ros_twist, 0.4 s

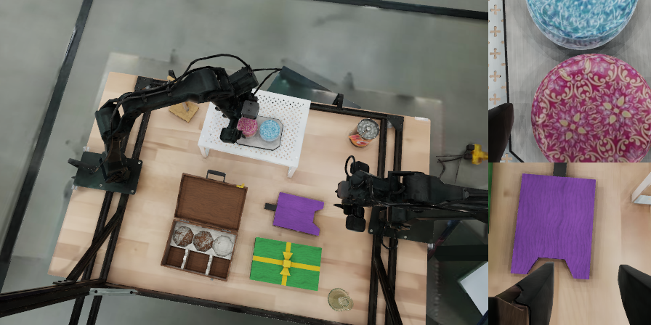R -1 -244 218, 0 46 -89, 100 0 0, 34. L 187 52 199, -5 -44 -90, -99 11 0, 79. Camera -198 -5 1147, 27 4 -96, 16 -99 0

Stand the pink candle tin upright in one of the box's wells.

right_twist: {linear: {x: 0.000, y: 0.000, z: 0.000}, angular: {x: 0.00, y: 0.00, z: 0.00}}
right_gripper: {position: 0.034}
left_twist: {linear: {x: -0.001, y: -0.001, z: 0.000}, angular: {x: 0.00, y: 0.00, z: -0.01}}
left_gripper: {position: 0.052}
